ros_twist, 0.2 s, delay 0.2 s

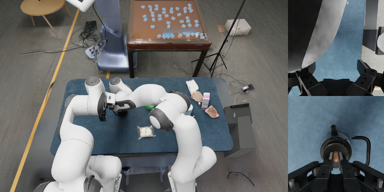R 490 176 104, 0 0 -100, -53 85 0, 10. L 324 244 311, -2 1 -100, -100 2 2, 85. Camera -159 11 1263, 54 -1 -84, -2 -100 0

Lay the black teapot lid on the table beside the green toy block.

right_twist: {linear: {x: 0.001, y: -0.270, z: 0.021}, angular: {x: 0.00, y: -0.01, z: 0.00}}
right_gripper: {position: 0.000}
left_twist: {linear: {x: 0.000, y: 0.000, z: 0.000}, angular: {x: 0.00, y: 0.00, z: 0.00}}
left_gripper: {position: 0.085}
